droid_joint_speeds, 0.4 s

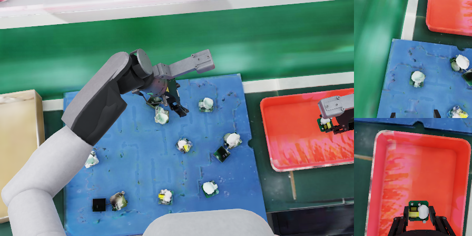R joints 59 79 -76 -82 16 -8 74, 358 -391 89, -4 34 -94, 99 11 0, 36. L joints -53 23 60 -83 2 53 -67, 465 -2 98, 7 -41 -91, -99 -16 0, 70. Camera 93 47 1085, 31 -3 -95, -10 -99 0

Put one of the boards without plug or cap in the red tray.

[-0.02, -0.04, -0.01, 0.34, 0.01, -0.30, 0.06, 1.00, -0.27, -0.15, 0.34, 0.24, -0.23, -0.12, 0.07, 0.00]
